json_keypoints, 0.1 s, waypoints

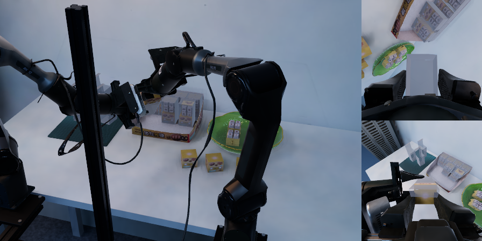R 275 0 243, 46 52 -72, 69 -72 -7, 39. L 294 44 192, 80 -46 -39, 59 52 62, 47. Camera -732 -358 803, 82 23 -52, 26 -96 0
{"right": {"points": [219.8, -61.8, 329.3, 254.2, 21.4, 244.7, 295.1, -20.7, 240.4]}, "left": {"points": [197.9, 98.5, 237.9, 313.9, 61.0, 212.3, 274.4, 26.5, 171.0]}}

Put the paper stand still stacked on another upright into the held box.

{"right": {"points": [222.3, -60.0, 328.8, 260.9, 19.5, 244.1, 294.6, -15.8, 240.5]}, "left": {"points": [197.7, 98.7, 236.9, 310.7, 58.7, 208.3, 277.3, 29.3, 173.3]}}
